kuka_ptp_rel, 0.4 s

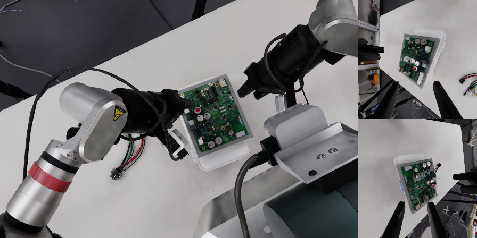R joints -22 -64 24 -122 94 -66 -34, 243 -145 241, -8 59 -81, 34 78 53, 43. L joints -49 49 -43 -109 -96 -67 33, 277 39 245, -17 -59 -79, -18 80 -57, 66. Camera 146 102 933, 17 -9 -98, -46 -89 0

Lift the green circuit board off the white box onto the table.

R: PTP_REL {A1 0.20, A2 0.29, A3 1.12, A4 -0.64, A5 3.14, A6 0.97, A7 -1.70}
R: GRIP(37.4)
L: PTP_REL {A1 -0.90, A2 -0.98, A3 -1.78, A4 -0.38, A5 -2.86, A6 0.05, A7 0.78}
L: GRIP(64.7)
